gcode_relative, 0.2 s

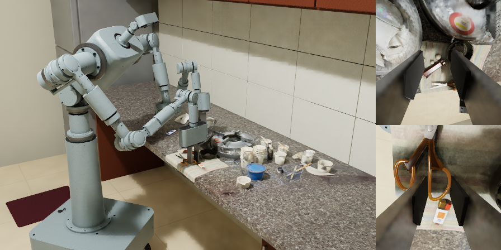R 420 -11 24, 0 -1 -100, 48 88 -1, 31. L 404 164 127, 18 -14 -97, 79 -57 23, 37. Camera 1001 -1677 845, -32 88 -34, 94 34 0

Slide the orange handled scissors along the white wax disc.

T1 G91 G1 X-1.1 Y0.2 Z-6.4 A0.0 B0.0 C0.0 S20.3
T2 G91 G1 X0.3 Y0.7 Z-0.2 A0.0 B0.0 C0.0 S36.0
